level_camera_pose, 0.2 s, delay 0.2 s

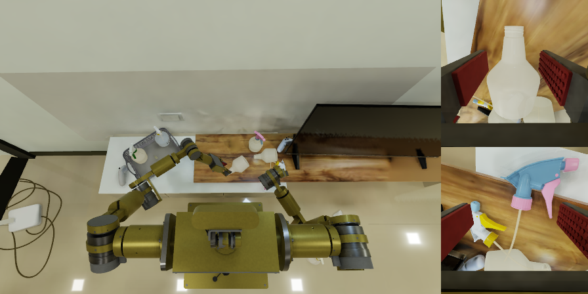R 299 1337 366, 15 97 18, -96 19 -22, 83. L 17 1328 423, 47 88 8, -45 16 88, 54. Camera 1410, -2 92 39, 100 2 0
R575834342515597518404519478083 L504832356547588508455516588054

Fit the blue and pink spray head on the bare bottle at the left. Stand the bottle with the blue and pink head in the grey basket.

R573835340516597520402518490083 L505831356547588508455517588055
